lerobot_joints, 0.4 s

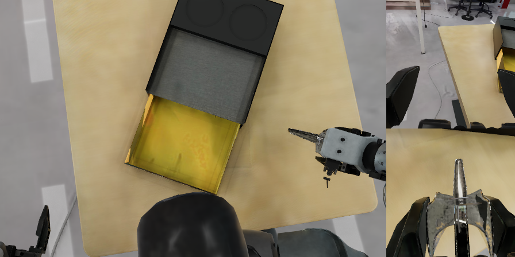R joints 28 -53 -40 -30 13 18 75, 156 -262 115, 36 44 -82, 86 -49 12, 44. L joints 11 17 79 -40 -24 49 -82, 156 287 184, 92 -33 -23, -32 -95 5, 82. Camera 110 0 968, 15 -3 -99, -21 -98 0
{"right_j1.pos": 28.4, "right_j2.pos": -52.6, "right_j3.pos": -40.4, "right_j4.pos": -29.7, "right_j5.pos": 13.3, "right_j6.pos": 18.0, "right_j7.pos": 75.2, "right_grip.pos": 53, "left_j1.pos": 10.8, "left_j2.pos": 16.6, "left_j3.pos": 78.6, "left_j4.pos": -40.2, "left_j5.pos": -23.7, "left_j6.pos": 49.2, "left_j7.pos": -81.7, "left_grip.pos": 100}

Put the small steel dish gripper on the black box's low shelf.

{"right_j1.pos": -9.5, "right_j2.pos": -68.0, "right_j3.pos": -12.0, "right_j4.pos": -15.5, "right_j5.pos": 16.8, "right_j6.pos": 7.9, "right_j7.pos": 75.7, "right_grip.pos": 40, "left_j1.pos": 10.8, "left_j2.pos": 16.6, "left_j3.pos": 78.6, "left_j4.pos": -40.2, "left_j5.pos": -23.7, "left_j6.pos": 49.2, "left_j7.pos": -81.7, "left_grip.pos": 100}
